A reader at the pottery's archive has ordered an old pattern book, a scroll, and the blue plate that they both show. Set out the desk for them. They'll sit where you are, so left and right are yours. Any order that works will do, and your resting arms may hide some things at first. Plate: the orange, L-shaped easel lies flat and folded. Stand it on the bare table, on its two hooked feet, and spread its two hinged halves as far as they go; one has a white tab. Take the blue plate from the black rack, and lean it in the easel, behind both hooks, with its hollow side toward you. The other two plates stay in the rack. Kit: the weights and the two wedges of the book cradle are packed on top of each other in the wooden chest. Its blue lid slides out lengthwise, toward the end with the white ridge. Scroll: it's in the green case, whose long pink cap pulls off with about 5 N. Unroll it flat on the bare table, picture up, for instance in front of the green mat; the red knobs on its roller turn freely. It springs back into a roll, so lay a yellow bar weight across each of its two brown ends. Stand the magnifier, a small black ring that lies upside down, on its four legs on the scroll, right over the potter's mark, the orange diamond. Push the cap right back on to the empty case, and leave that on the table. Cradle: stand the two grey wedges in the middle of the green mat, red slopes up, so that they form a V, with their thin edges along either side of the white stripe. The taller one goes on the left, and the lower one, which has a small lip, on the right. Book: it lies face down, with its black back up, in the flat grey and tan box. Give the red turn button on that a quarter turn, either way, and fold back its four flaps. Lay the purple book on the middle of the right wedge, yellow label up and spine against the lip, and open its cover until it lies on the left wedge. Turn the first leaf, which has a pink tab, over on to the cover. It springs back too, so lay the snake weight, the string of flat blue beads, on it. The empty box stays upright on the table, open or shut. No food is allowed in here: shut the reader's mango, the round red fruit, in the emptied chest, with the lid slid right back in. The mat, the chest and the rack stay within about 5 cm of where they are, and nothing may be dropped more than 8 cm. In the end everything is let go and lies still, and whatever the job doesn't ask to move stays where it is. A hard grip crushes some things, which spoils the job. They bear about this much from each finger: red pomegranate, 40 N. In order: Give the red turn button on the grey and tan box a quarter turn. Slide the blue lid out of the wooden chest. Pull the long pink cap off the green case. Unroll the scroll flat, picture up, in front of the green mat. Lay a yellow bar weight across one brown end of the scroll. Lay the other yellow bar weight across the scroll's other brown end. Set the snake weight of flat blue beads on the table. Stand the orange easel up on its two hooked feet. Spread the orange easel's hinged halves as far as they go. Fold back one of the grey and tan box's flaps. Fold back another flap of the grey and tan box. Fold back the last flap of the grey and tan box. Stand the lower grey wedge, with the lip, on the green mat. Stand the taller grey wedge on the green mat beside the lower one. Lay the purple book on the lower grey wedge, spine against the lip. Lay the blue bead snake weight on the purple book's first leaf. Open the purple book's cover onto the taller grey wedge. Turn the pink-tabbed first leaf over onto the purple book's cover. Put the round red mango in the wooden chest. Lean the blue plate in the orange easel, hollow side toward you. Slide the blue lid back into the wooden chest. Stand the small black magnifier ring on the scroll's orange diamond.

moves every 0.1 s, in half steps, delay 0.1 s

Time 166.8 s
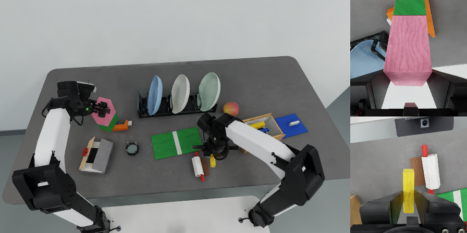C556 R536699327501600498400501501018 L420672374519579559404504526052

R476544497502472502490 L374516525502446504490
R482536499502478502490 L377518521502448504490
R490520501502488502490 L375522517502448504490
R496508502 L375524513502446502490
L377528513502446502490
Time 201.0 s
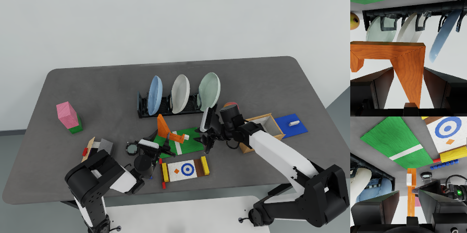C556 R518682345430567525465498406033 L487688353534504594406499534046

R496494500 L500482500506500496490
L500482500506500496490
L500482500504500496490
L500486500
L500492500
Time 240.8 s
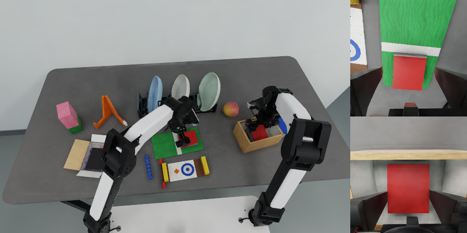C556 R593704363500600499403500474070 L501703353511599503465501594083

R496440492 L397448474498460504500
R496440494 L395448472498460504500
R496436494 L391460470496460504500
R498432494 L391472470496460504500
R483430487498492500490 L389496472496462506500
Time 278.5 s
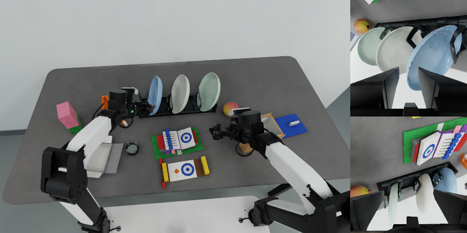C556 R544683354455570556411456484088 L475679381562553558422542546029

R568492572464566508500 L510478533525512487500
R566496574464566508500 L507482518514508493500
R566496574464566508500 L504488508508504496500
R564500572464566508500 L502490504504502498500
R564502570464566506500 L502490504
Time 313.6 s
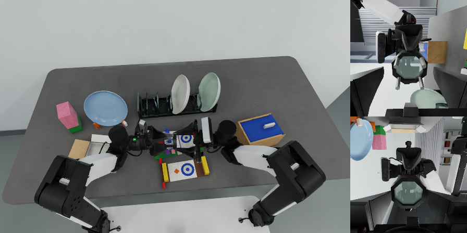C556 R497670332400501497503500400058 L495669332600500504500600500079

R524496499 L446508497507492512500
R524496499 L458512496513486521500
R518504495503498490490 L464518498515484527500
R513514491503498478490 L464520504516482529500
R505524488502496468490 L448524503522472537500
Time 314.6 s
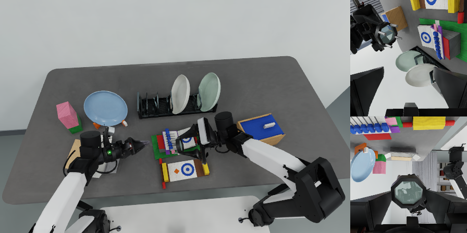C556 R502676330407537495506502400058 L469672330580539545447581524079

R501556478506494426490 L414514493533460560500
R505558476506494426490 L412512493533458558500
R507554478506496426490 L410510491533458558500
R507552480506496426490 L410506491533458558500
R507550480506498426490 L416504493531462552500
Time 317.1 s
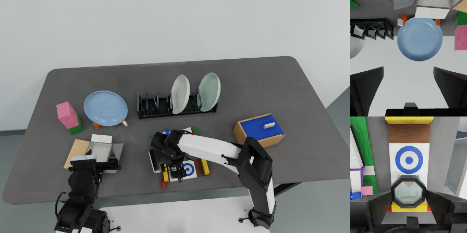C556 R500708320502600499516499401058 L432674326498534594400500497079

R498514500
R498512500
R498508498
R498508500
R498506498
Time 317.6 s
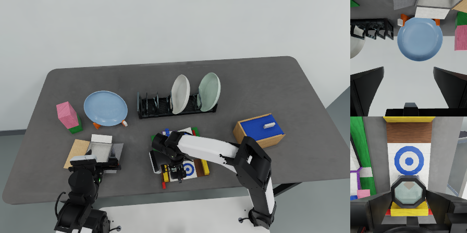C556 R500711320502600499516499401058 L432674326498534594400500497079

R498504498
hold
hold
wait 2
R498502498498498502518
R500502498498500502518
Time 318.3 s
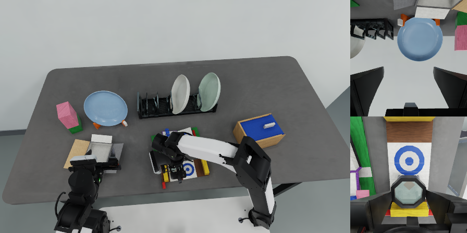C556 R500712320501600499516498401060 L432674326498534594400500497079

R500502500498500500513
hold
hold
hold
hold
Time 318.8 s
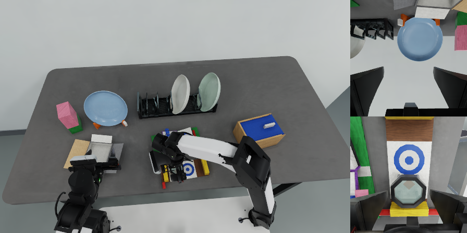C556 R500712320501600498517498401075 L432674326498534594400500497079

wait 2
R502486500
R502472500502502498500
R510450501508508504500
R520432501512514509500
R542418504521534523500
R564416505528550532500
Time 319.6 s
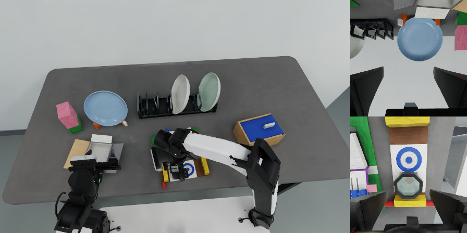C556 R503702320496600503511503401075 L432674326498534594400500497079

R569410512534558540500
R565410516536560542500
R569418518536562542500
R573422520536562542500
R585442527536562544500
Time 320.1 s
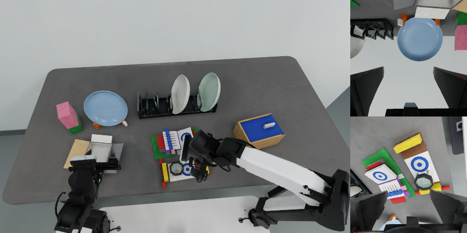C556 R521682321475591534464524410075 L432674326498534594400500497079

R594460533536562544500
R604478538538562544500
R606482540538560544500
R608482540538560544500
R608482540540560544500
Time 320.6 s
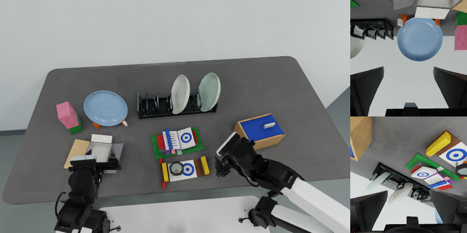C556 R546676327473567569420525445075 L432674326498534594400500497079

R598482535536554542500
R588480531534546538500
R571482524528536532500
R559482519525530525500
R541482516521522521500
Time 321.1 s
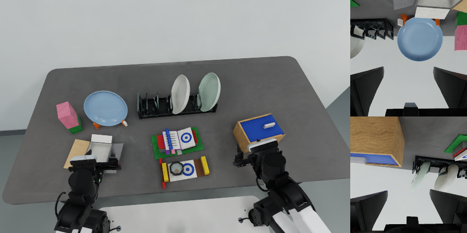C556 R568676333491544590401508486075 L432674326498534594400500497079

R531484512519516517500
R516486507513508511500
R504486504508504504500
R500486504506502502500
R504486502506504502500
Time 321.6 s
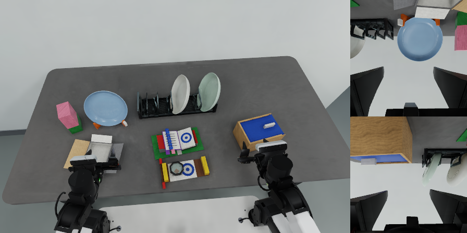C556 R573675335495537593400501494075 L432674326498534594400500497079

R504486502508504502500
R504486502506504502500
R502490502
R502496502
R500498500
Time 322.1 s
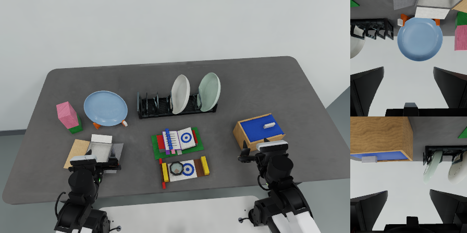C556 R573674335496535594400501496075 L432674326498534594400500497079

hold
hold
hold
hold
hold
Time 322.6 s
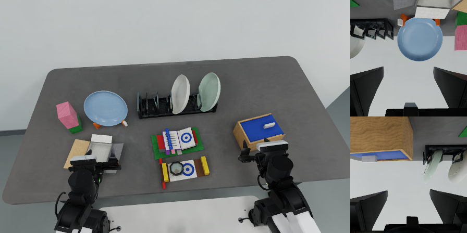C556 R573674335497535594400500496075 L432674326498534594400500497079

hold
hold
hold
hold
hold
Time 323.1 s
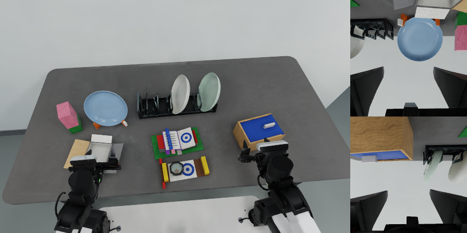C556 R573674335497535594400500496075 L432674326498534594400500497079

hold
hold
hold
hold
hold
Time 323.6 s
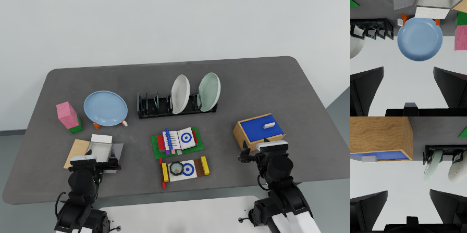C556 R573674335497535594400500496075 L432674326498534594400500497079

done
